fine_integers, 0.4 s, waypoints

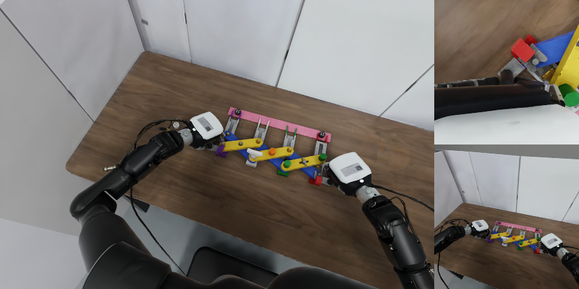R 416 -176 30, 0 -1 -100, 71 70 -1, 20, tips -45 139 166, -42 173 165, -39 122 101, -55 121 97, -76 122 92. L 415 239 30, 0 -1 -100, 71 -71 0, 19, tips 28 138 174, 26 173 173, 27 120 107, 46 120 106, 67 124 106. Camera 56 99 807, 42 13 -90, 31 -95 0
41608,-17640,2986,12078,28999,-110,1982,-4477,13884,16641,-4217,17301,16457,-3916,12190,10053,-5525,12137,9655,-7600,12159,9164,41518,23940,3016,28971,12017,-55,1923,2784,13760,17372,2620,17333,17302,2743,12026,10692,4623,11965,10635,6653,12395,10571

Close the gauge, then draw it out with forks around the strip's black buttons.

41735,-17223,2904,11969,29104,40,0,-4483,13858,16652,-4215,17291,16454,-3916,12190,10052,-5525,12137,9654,-7600,12159,9164,41700,23569,3020,28963,11964,25,0,2788,13732,17385,2610,17283,17287,2742,12027,10690,4623,11965,10634,6652,12395,10569
